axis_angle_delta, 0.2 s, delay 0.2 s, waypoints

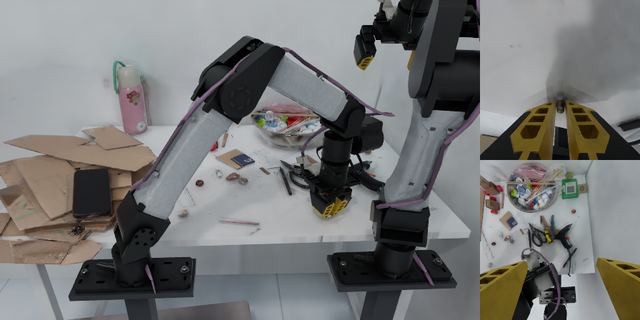R 271 -277 320, 47 0 -88, -2 -100 -1, 94. L 170 -161 16, 0 0 -100, 37 -93 0, 12. Camera -477 65 509, 88 -4 -48, -4 -100 0

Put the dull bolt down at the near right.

right position: 0.0 0.0 0.0
left position: 0.0 0.1 0.3; rotation: 0.23 0.57 -0.79 0.3; gripper: 3.3
